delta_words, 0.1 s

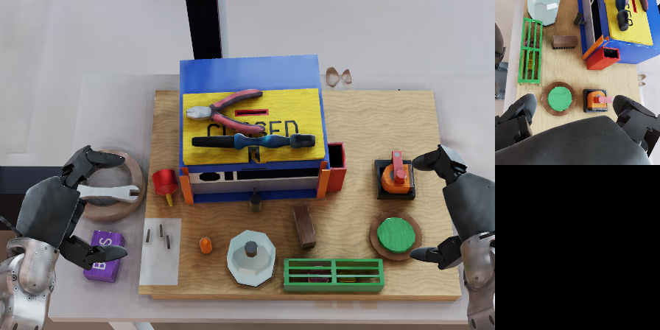R 201 758 319, -57 76 31, 4 -35 93, 95, tips -17 19 126, -20 128 124, -47 34 57. L -166 744 317, 89 41 20, -3 -38 92, 95, tips 36 23 118, 36 134 125, 51 33 44. Camera 892, -1 89 45, 100 1 0

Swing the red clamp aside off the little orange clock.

R right 1 down 12 away 16 tipnear 6 cw 5 tipright 17 close 8
